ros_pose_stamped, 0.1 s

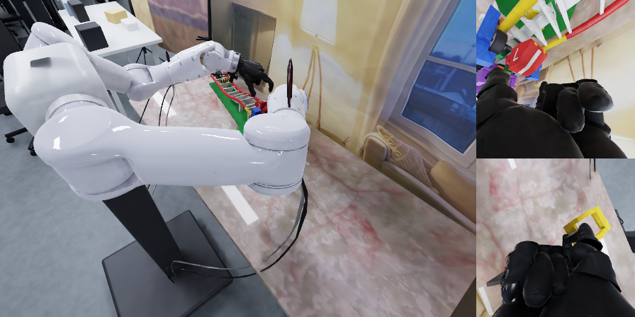R 428 -237 165, -71 -34 -62, -63 -8 77, 18, tips -11 -137 177, -11 -167 180, -18 -134 104, -4 -136 98, 14 -135 95. L 623 84 237, -12 -68 -72, 98 -19 2, 58, tips -11 115 200, -4 190 189, 1 131 108, 14 131 99, 30 132 94. Camera 39 -550 773, 39 54 -75, 81 -59 0
right_pose: {position: {x: 0.4281, y: -0.2365, z: 0.1652}, orientation: {x: 0.708, y: -0.555, z: -0.194, w: 0.391}}
right_gripper: {position: 0.0175}
right_thumb: {thumb_x: -0.0112, thumb_y: -0.1365, thumb_z: 0.1770}
right_index: {index_x: -0.0107, index_y: -0.1668, index_z: 0.1800}
right_middle: {middle_x: -0.0178, middle_y: -0.1341, middle_z: 0.1042}
right_ring: {ring_x: -0.0041, ring_y: -0.1361, ring_z: 0.0980}
right_little: {little_x: 0.0135, little_y: -0.1346, little_z: 0.0951}
left_pose: {position: {x: 0.6228, y: 0.0841, z: 0.2370}, orientation: {x: 0.718, y: 0.587, z: -0.282, w: 0.245}}
left_gripper: {position: 0.0583}
left_thumb: {thumb_x: -0.0111, thumb_y: 0.1147, thumb_z: 0.2005}
left_index: {index_x: -0.0045, index_y: 0.1904, index_z: 0.1895}
left_middle: {middle_x: 0.0009, middle_y: 0.1306, middle_z: 0.1082}
left_ring: {ring_x: 0.0140, ring_y: 0.1307, ring_z: 0.0986}
left_little: {little_x: 0.0302, little_y: 0.1317, little_z: 0.0940}

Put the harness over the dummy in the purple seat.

right_pose: {position: {x: 0.4222, y: -0.2214, z: 0.1655}, orientation: {x: 0.750, y: -0.498, z: -0.162, w: 0.405}}
right_gripper: {position: 0.0000}
right_thumb: {thumb_x: -0.0113, thumb_y: -0.1366, thumb_z: 0.1769}
right_index: {index_x: -0.0108, index_y: -0.1670, index_z: 0.1801}
right_little: {little_x: 0.0136, little_y: -0.1346, little_z: 0.0953}
left_pose: {position: {x: 0.6229, y: 0.0844, z: 0.2373}, orientation: {x: 0.718, y: 0.587, z: -0.281, w: 0.246}}
left_gripper: {position: 0.0600}
left_thumb: {thumb_x: -0.0107, thumb_y: 0.1148, thumb_z: 0.2005}
left_index: {index_x: -0.0041, index_y: 0.1901, index_z: 0.1894}
